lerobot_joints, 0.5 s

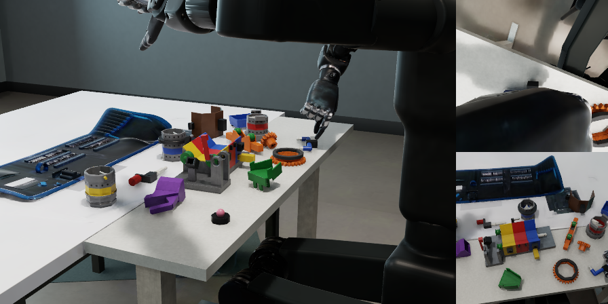R joints -78 -56 116 6 -72 -22 -38, 368 -228 37, 9 -3 -100, -48 88 -7, 33, tips -33 86 168, -36 140 179, -33 94 115, -52 95 113, -70 99 108. L joints -75 79 -72 -6 17 0 9, 525 274 344, 61 -28 -75, 51 -59 63, 86, tips 2 72 167, 4 172 177, 14 99 111, 32 102 111, 50 107 111. Camera -226 1169 466, 50 -81 -30, -85 -53 0
{"right_j1.pos": -78.1, "right_j2.pos": -55.7, "right_j3.pos": 115.9, "right_j4.pos": 6.3, "right_j5.pos": -71.6, "right_j6.pos": -21.8, "right_j7.pos": -38.0, "right_grip.pos": 38, "right_thumb_x.pos": -33.1, "right_thumb_y.pos": 85.8, "right_thumb_z.pos": 168.0, "right_index_x.pos": -36.1, "right_index_y.pos": 140.1, "right_index_z.pos": 178.7, "right_middle_x.pos": -33.2, "right_middle_y.pos": 93.7, "right_middle_z.pos": 115.2, "right_ring_x.pos": -51.9, "right_ring_y.pos": 94.7, "right_ring_z.pos": 112.6, "right_little_x.pos": -70.2, "right_little_y.pos": 98.7, "right_little_z.pos": 108.5, "left_j1.pos": -74.8, "left_j2.pos": 78.8, "left_j3.pos": -71.8, "left_j4.pos": -5.6, "left_j5.pos": 17.4, "left_j6.pos": -0.4, "left_j7.pos": 8.7, "left_grip.pos": 100, "left_thumb_x.pos": 2.2, "left_thumb_y.pos": 72.1, "left_thumb_z.pos": 166.5, "left_index_x.pos": 3.7, "left_index_y.pos": 172.2, "left_index_z.pos": 176.7, "left_middle_x.pos": 13.5, "left_middle_y.pos": 99.0, "left_middle_z.pos": 111.3, "left_ring_x.pos": 32.1, "left_ring_y.pos": 102.1, "left_ring_z.pos": 110.7, "left_little_x.pos": 49.7, "left_little_y.pos": 107.2, "left_little_z.pos": 110.6}

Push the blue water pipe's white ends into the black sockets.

{"right_j1.pos": -77.0, "right_j2.pos": -54.2, "right_j3.pos": 116.0, "right_j4.pos": 8.5, "right_j5.pos": -72.3, "right_j6.pos": -20.5, "right_j7.pos": -38.5, "right_grip.pos": 35, "right_thumb_x.pos": -33.1, "right_thumb_y.pos": 86.2, "right_thumb_z.pos": 167.9, "right_index_x.pos": -36.1, "right_index_y.pos": 140.1, "right_index_z.pos": 178.7, "right_middle_x.pos": -33.2, "right_middle_y.pos": 93.7, "right_middle_z.pos": 115.2, "right_ring_x.pos": -51.9, "right_ring_y.pos": 94.7, "right_ring_z.pos": 112.6, "right_little_x.pos": -70.2, "right_little_y.pos": 98.7, "right_little_z.pos": 108.5, "left_j1.pos": -74.8, "left_j2.pos": 78.8, "left_j3.pos": -71.8, "left_j4.pos": -5.6, "left_j5.pos": 17.4, "left_j6.pos": -0.4, "left_j7.pos": 8.7, "left_grip.pos": 100, "left_thumb_x.pos": 2.2, "left_thumb_y.pos": 71.9, "left_thumb_z.pos": 166.5, "left_index_x.pos": 3.7, "left_index_y.pos": 172.2, "left_index_z.pos": 176.7, "left_middle_x.pos": 13.5, "left_middle_y.pos": 99.0, "left_middle_z.pos": 111.3, "left_ring_x.pos": 32.1, "left_ring_y.pos": 102.1, "left_ring_z.pos": 110.7, "left_little_x.pos": 49.7, "left_little_y.pos": 107.2, "left_little_z.pos": 110.6}
